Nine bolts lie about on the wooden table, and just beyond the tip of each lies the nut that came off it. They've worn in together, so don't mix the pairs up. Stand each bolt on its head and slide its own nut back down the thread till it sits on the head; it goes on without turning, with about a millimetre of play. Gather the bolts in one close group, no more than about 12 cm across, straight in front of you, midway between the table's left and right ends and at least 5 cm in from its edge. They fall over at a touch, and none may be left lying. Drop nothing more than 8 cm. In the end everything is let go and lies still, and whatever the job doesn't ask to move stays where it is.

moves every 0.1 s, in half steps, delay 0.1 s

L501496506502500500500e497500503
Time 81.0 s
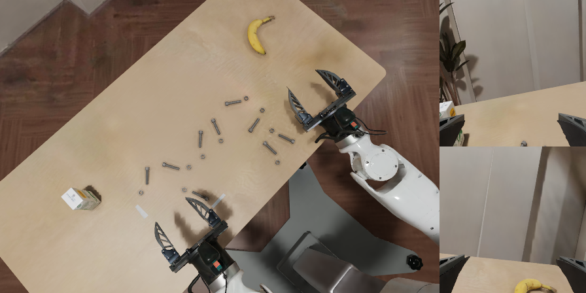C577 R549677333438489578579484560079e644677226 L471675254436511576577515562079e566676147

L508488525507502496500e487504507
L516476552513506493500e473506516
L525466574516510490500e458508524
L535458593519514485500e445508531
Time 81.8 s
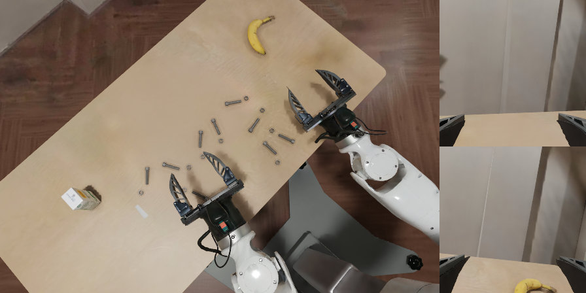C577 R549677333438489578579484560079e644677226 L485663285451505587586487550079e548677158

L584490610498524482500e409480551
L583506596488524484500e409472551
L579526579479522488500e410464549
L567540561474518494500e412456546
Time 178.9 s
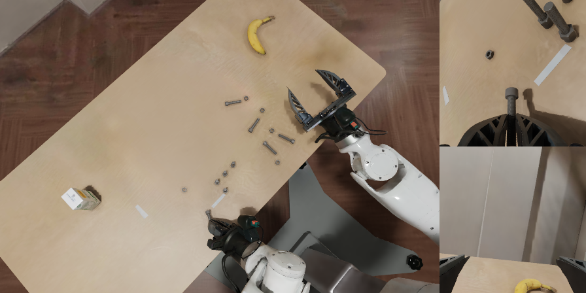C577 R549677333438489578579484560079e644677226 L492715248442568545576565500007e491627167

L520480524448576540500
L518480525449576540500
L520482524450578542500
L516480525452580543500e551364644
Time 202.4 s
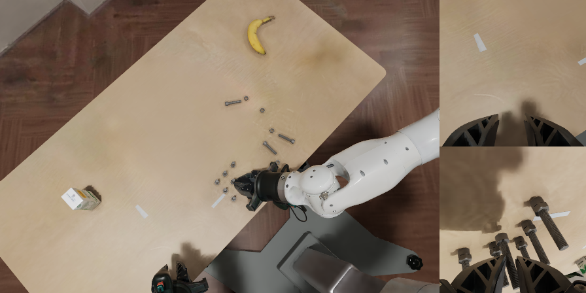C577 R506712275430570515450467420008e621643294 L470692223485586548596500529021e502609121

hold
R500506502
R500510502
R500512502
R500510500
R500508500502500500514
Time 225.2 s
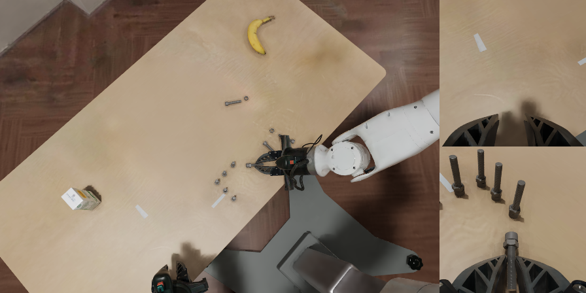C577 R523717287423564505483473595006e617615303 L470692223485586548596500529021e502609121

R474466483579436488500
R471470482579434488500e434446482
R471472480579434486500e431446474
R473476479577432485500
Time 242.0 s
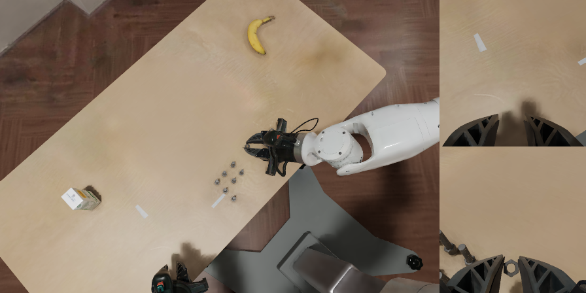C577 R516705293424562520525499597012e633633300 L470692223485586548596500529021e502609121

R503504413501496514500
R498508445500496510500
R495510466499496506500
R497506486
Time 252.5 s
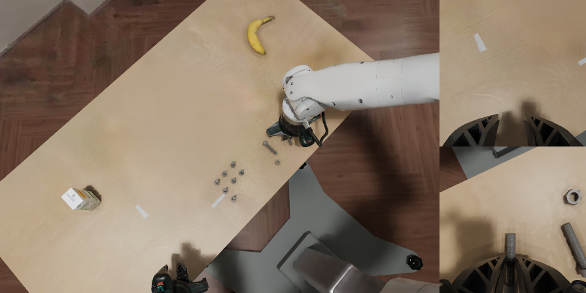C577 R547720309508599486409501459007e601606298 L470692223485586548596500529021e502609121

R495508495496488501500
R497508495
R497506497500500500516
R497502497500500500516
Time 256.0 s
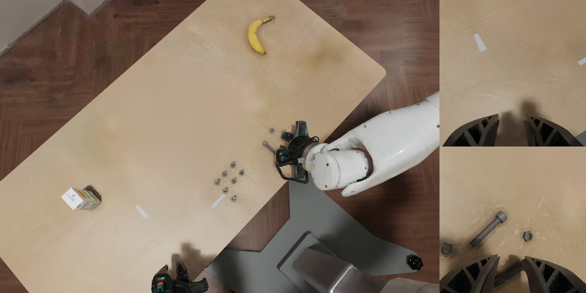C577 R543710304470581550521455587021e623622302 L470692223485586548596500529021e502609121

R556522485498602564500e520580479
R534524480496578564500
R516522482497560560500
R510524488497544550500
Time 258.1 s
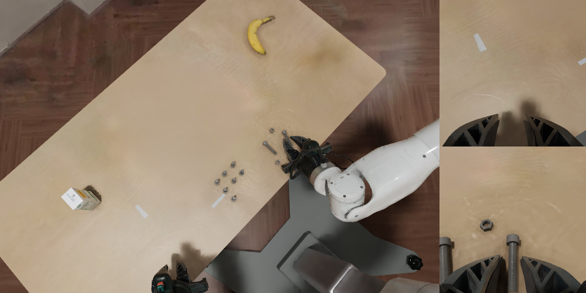C577 R548721307463561571589501545012e629642296 L470692223485586548596500529021e502609121

R502502500500500500493
R502502500500500500495
R502502500500500500495
R502488498500498498495
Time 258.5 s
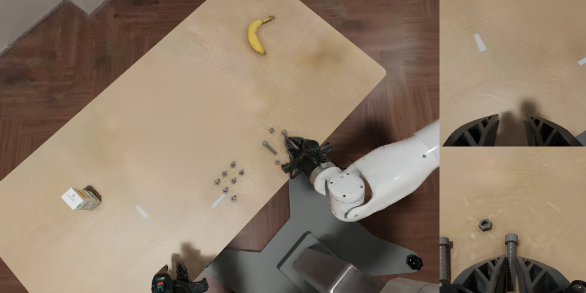C577 R548721307463561571589501545006e629641296 L470692223485586548596500529021e502609121

R500472498500498498504
R490450492508480480500
R482434485516460462500
R473434479522446452500
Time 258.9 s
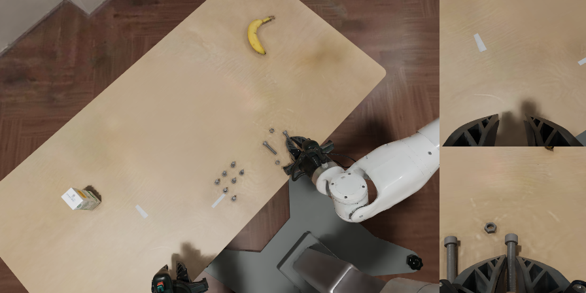C577 R547714304463563568581485557006e628636298 L470692223485586548596500529021e502609121

R471442480525438447500
R468452474527434445500
R465456473527432447500
R463460471529430448500
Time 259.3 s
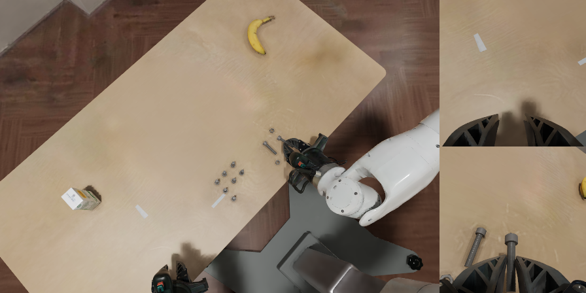C577 R542705299459568561533449579006e622625302 L470692223485586548596500529021e502609121

R463462471532430450500
R463464471532430452500
R462466469533428454500
R463468471533428456500
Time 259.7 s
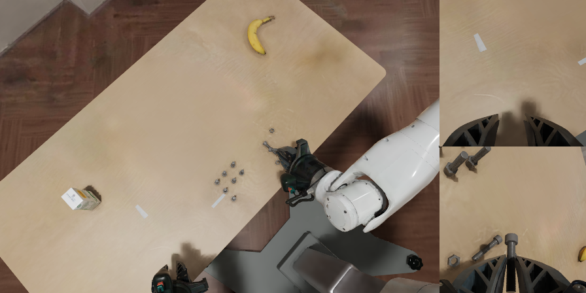C577 R536700293455571555479432570007e613614302 L470692223485586548596500529021e502609121

R465470471536426457500e417382467
R463472471538426459500e399362443
R459468474542424460500
R459472474543422462500
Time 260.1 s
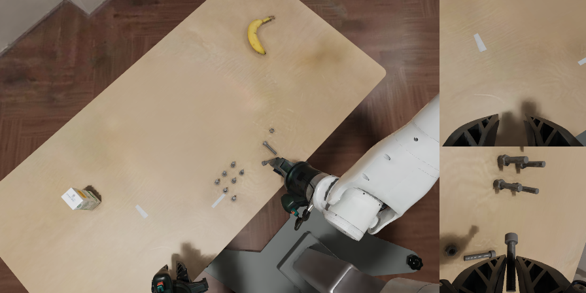C577 R530697285451575545425437523007e595591291 L470692223485586548596500529021e502609121

R462476476543422464500
R462482478544422466500e417410359
R462488476544422468500e430438362
R462498476546422469500
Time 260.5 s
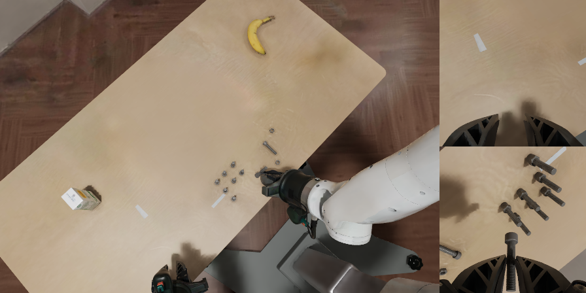C577 R523695278447576537417460461007e579575269 L470692223485586548596500529021e502609121

R463508473547422471500
R465532471543428474500e455524428
R465554471538436479500e459550456
R476574477518466490500
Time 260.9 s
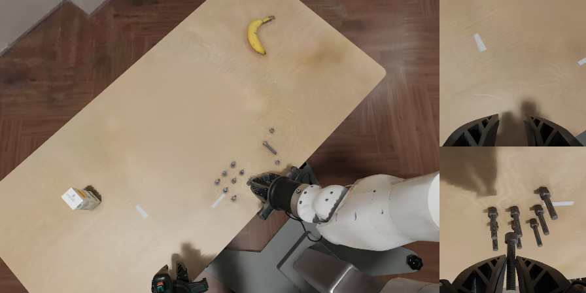C577 R515700272443576531445492417007e570576252 L470692223485586548596500529021e502609121

R490582482507488494500
R498564490e487560534
R500542492e500542547
R502520500
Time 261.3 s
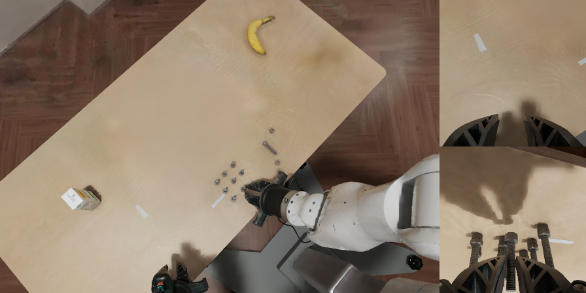C577 R513711270443576530450497413007e566586252 L470692223485586548596500529021e502609121

R502508498
hold
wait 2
R498504500
R498508500502498502500
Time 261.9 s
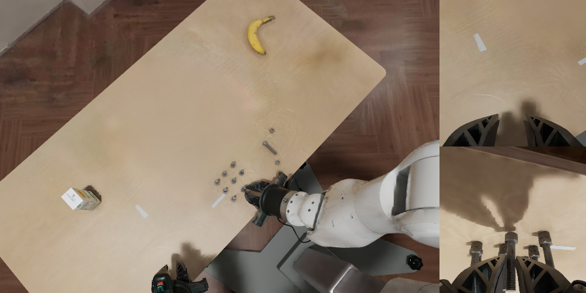C577 R513713270443576530449496414007e566588256 L470692223485586548596500529021e502609121

R500510500504496501500
R502510498504496499500e507516529
R502506500502498500514e511512541
R502504502498502500514
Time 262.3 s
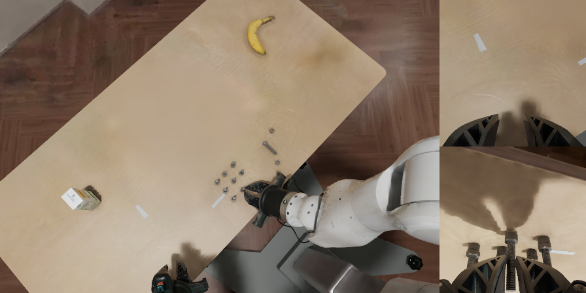C577 R513715270442575531452498413010e566590258 L470692223485586548596500529021e502609121

R502502500500500500510
Re504502509
Re504502509
hold
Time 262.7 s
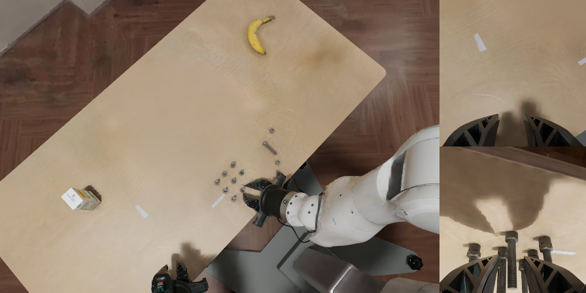C577 R513715270442575531452498412020e567591261 L470692223485586548596500529021e502609121

hold
hold
R500486500
R502468502
R511434520496506501500e540442540
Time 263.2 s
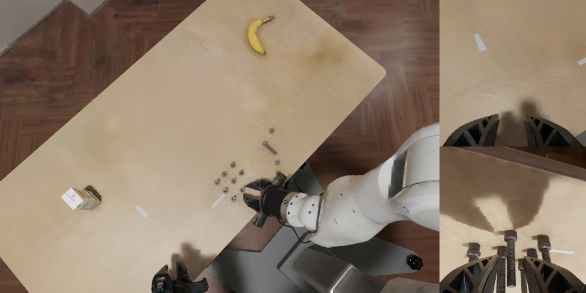C577 R513712269442575530452498412020e570588264 L470692223485586548596500529021e502609121

R519408539493512504500e564422559
R526424560467542516500
R531456567446566524500
R536486568436580525500
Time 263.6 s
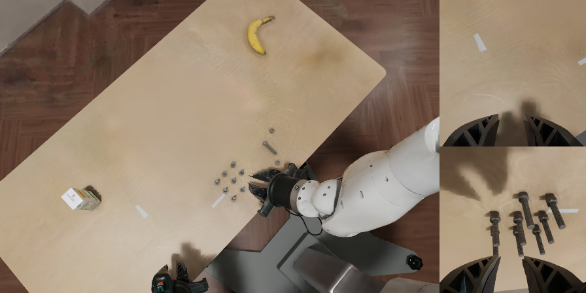C577 R518699279443576529433476430020e584582278 L470692223485586548596500529021e502609121

R536502560434582525500
R533512556434582525500
R535518556433584523500
R533520554435584523500
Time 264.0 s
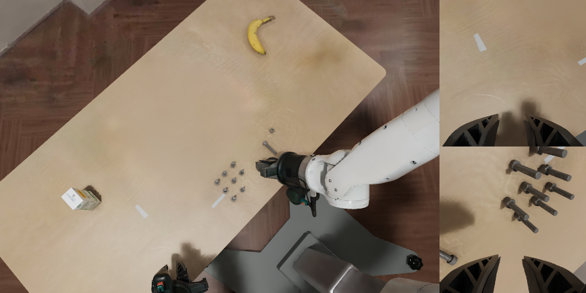C577 R524700288445579526417447486020e604591297 L470692223485586548596500529021e502609121

R533522554437586522500
R533528554437586520500e602594524
R534530552436586518500e593590512
R534534552438588516500
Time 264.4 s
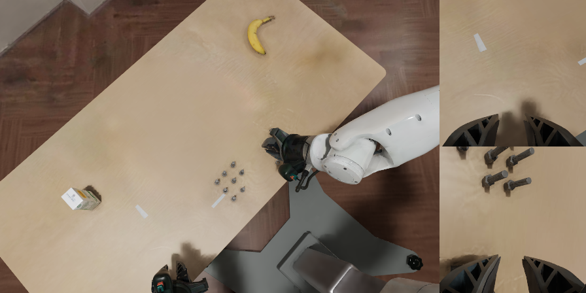C577 R530704300447582521446448566020e626609304 L470692223485586548596500529021e502609121

R534536550440588515500
R531536546442586515500
R528538543443584513500
R521536538455570510500
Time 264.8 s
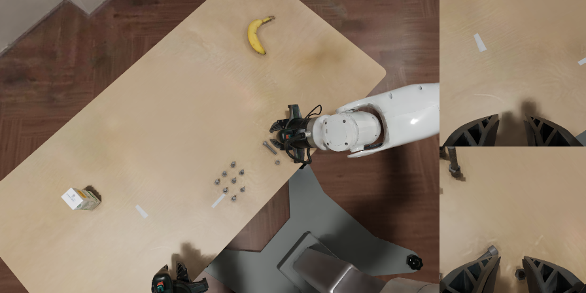C577 R535710309450585517504482598020e636620303 L470692223485586548596500529021e502609121

R517534531465556508500
R510532518478532503500
R503528514490514500500
R497516505
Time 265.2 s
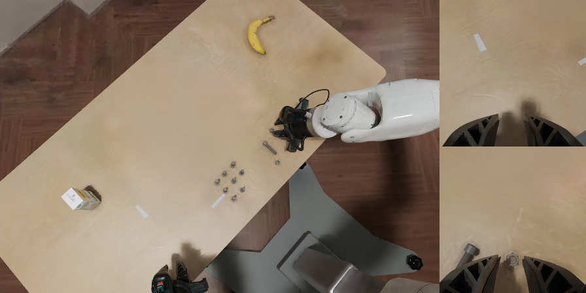C577 R537716314452586516530499596020e638625302 L470692223485586548596500529021e502609121

R496506501
hold
hold
hold
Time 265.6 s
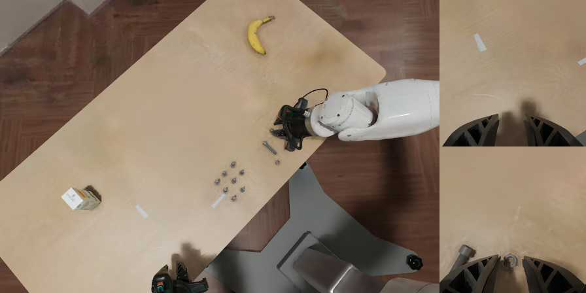C577 R537716314452586515530500595020e637626302 L470692223485586548596500529021e502609121

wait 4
R498508500
R494516501500498500500
R494522501
R496524501502496500500
R498518500
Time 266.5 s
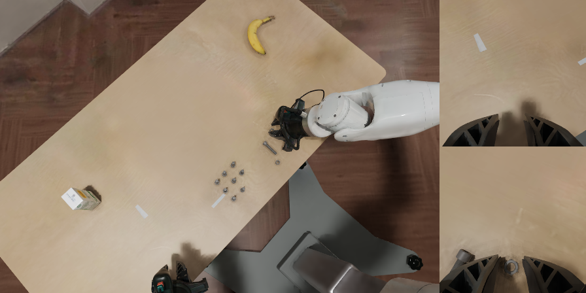C577 R535720314451586515529500596020e635627302 L470692223485586548596500529021e502609121

R500514500
R498506500500500500494
R500504500500500500494
R500502500500500500490
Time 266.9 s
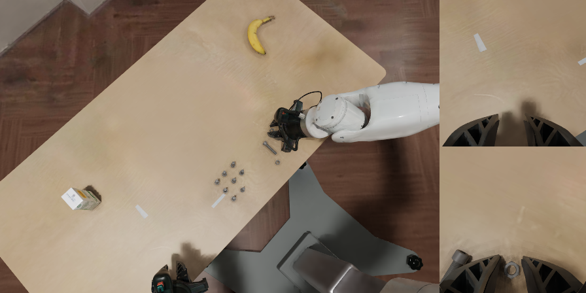C577 R535721314451586515528500596015e634628302 L470692223485586548596500529021e502609121

R502502500500498500492
R502502500500498500493
R502502502502500500495
R503502503502500498495
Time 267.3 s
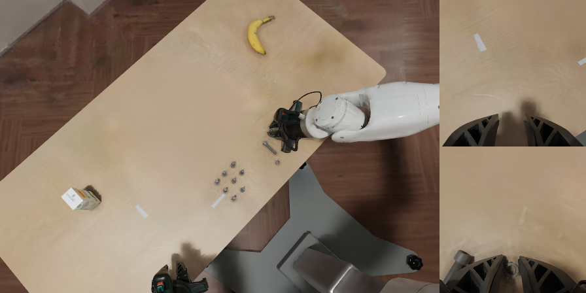C577 R535721314450586514528500596012e634628302 L470692223485586548596500529021e502609121

R502502502500500498504
hold
hold
hold
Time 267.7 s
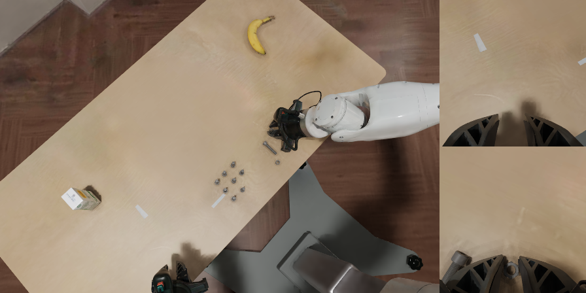C577 R535721314451586514528500596012e635628302 L470692223485586548596500529021e502609121

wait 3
R501488494500500502500
R498476490501500504500
R483460461503498514500
R469452435507498521500
R463456406506496525500
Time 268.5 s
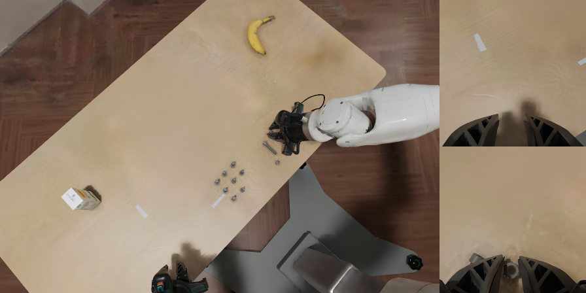C577 R533716310446583516528499596012e636627302 L470692223485586548596500529021e502609121

R462462394504494526500
R461468388504494526500
R458472384506494525500
R461480388504494526500
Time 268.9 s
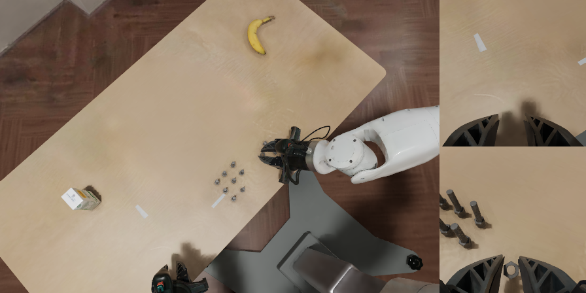C577 R524708288430569519525499597012e636632300 L470692223485586548596500529021e502609121

R462484394503494524500e475550481
R471492416502496518500e477548481
R474496430502498516500
R481502459501498512500
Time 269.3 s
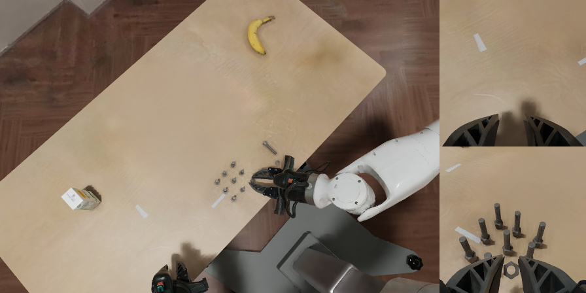C577 R518706273421559519523499597012e632639297 L470692223485586548596500529021e502609121

R484506473500498508500
R492504494
R497500497
hold
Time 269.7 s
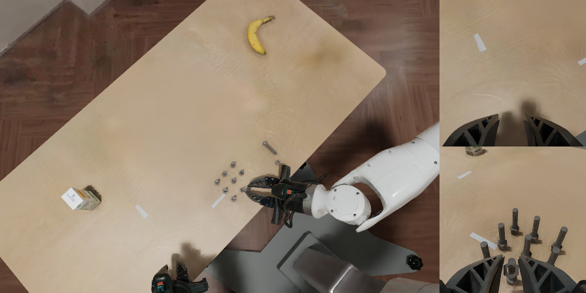C577 R516707269419555519522500597012e629642296 L470692223485586548596500529021e502609121

R498496502
R498496502
R498496500
R498498500
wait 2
R496500501
R492504502
R490504500
R490504500
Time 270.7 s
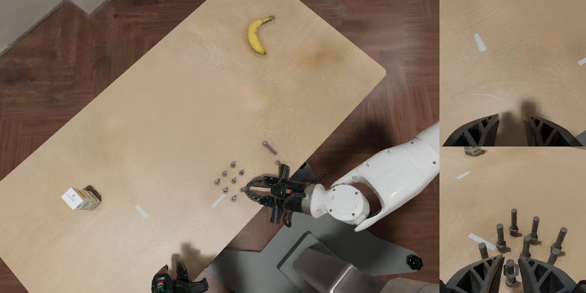C577 R515707269419555519523500597012e629642296 L470692223485586548596500529021e502609121

R492502500
R492502500
R494502499
R494502499
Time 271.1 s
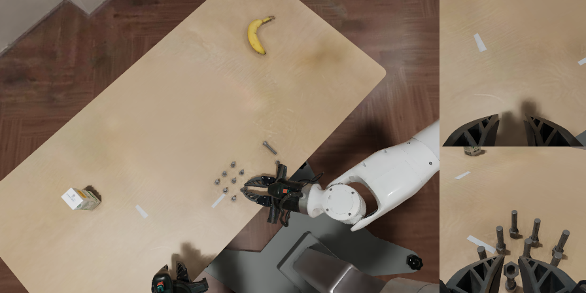C577 R513708270418555519522500597012e628643295 L470692223485586548596500529021e502609121

R496502499
R496502499
R496502499
R494502501
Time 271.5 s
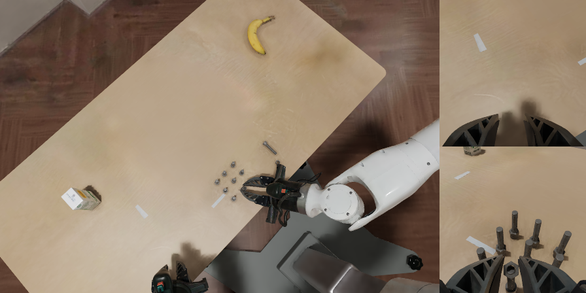C577 R513708270418555519523499597012e627643295 L470692223485586548596500529021e502609121

R496500499
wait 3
R500502500
hold
R500506500498500490500
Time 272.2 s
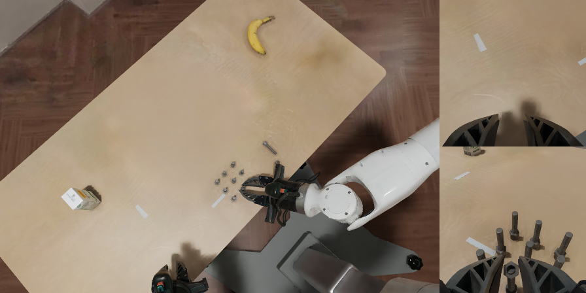C577 R512709270418555519523500597012e626643295 L470692223485586548596500529021e502609121

R500506500496500480500
R498504500493500471500
R500506500492500463500
R498510502491498461500
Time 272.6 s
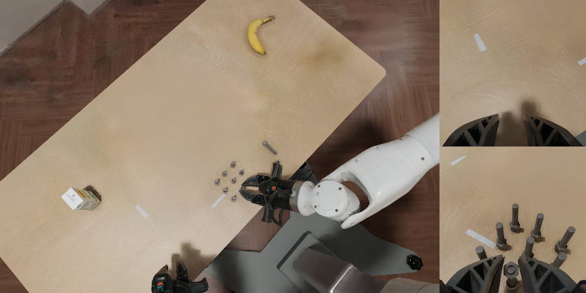C577 R512709270428568517523500597012e623641296 L470692223485586548596500529021e502609121

R498514502493498461500
R498522502495500468500
R488518503495500479500
R495516503497500488514
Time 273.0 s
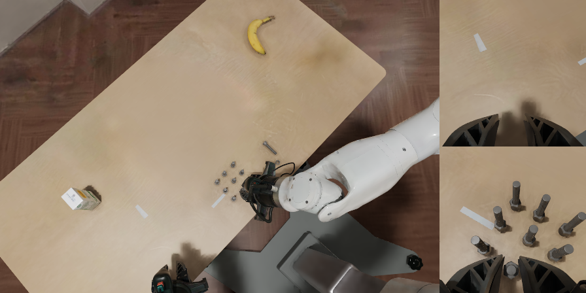C577 R513715269450586511522500597012e614639295 L470692223485586548596500529021e502609121

R495506503502500498509
R498502500500500500505
hold
hold
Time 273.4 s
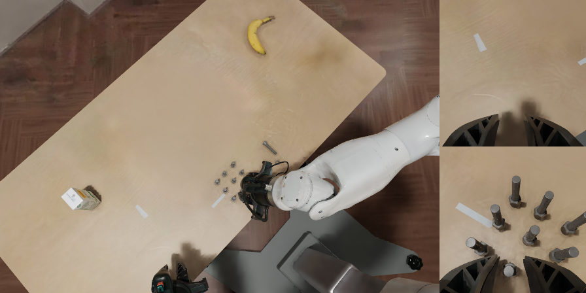C577 R512715270450586512523500597021e612639294 L470692223485586548596500529021e502609121

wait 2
R500484500
R500468500
R511432512502500502500
R522404524503502503500
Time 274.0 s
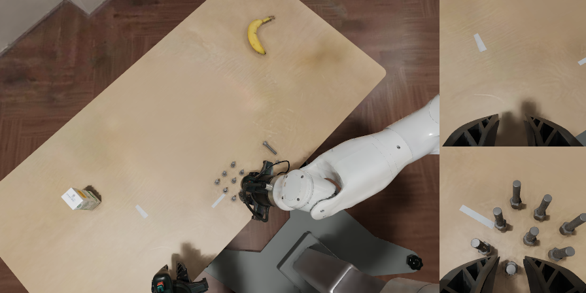C577 R514710270451587511523500597021e614637296 L470692223485586548596500529021e502609121

R546428549509520512500
R566468567516536517500
R584518563514542517500
R580540556513540522500
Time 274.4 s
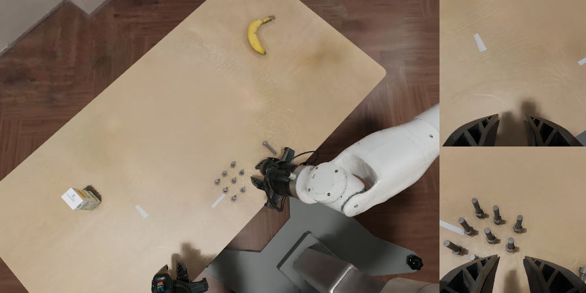C577 R523700282445578530544496590021e625636298 L470692223485586548596500529021e502609121

R577558550511538522500
R572562547512536524500
R558560540509530521500
R546560533505524515500
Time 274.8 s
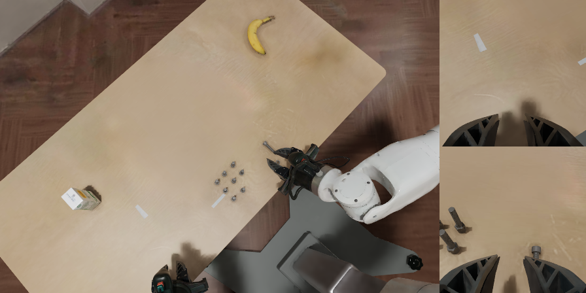C577 R536709293442564551565499576021e636641296 L470692223485586548596500529021e502609121

R522544526504512507500
R509536514502504502500e508520488
R500514508e504512491
R502508500
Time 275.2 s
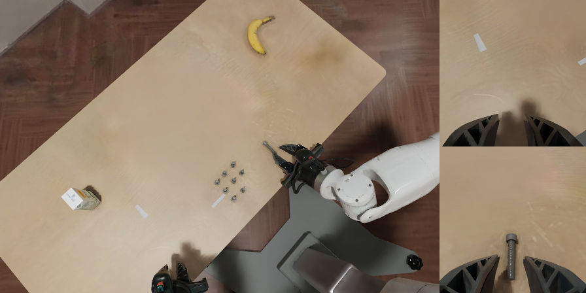C577 R538715297443560555570500572021e639645294 L470692223485586548596500529021e502609121

hold
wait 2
R493510504
R488518509
R489522513
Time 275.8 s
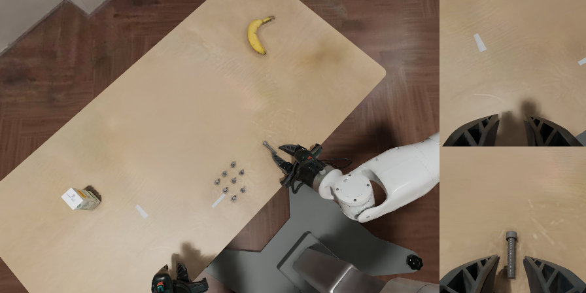C577 R537718297443560555570500572021e638646293 L470692223485586548596500529021e502609121

R489522513
R492518510
R493512506
R497506503498500500494
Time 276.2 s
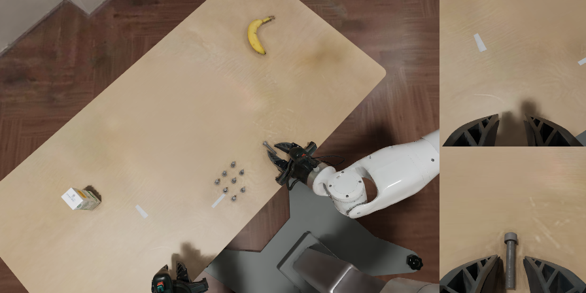C577 R535721300443560556570500572021e636647293 L470692223485586548596500529021e502609121

R498504500498500500494
R502502502500500500489
R502502502500500498491
R502500500500500498493
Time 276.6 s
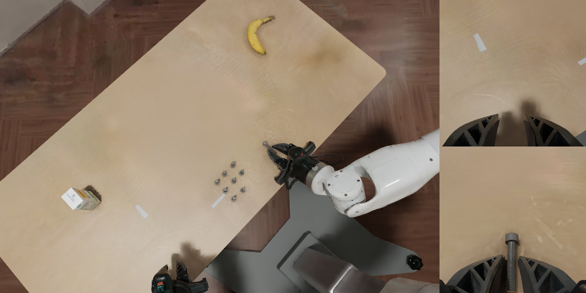C577 R535721300442560555570501572007e636647292 L470692223485586548596500529021e502609121

R502500500500500500495
R502500500500500500495
R502500500500500500495
R500486498503498497504
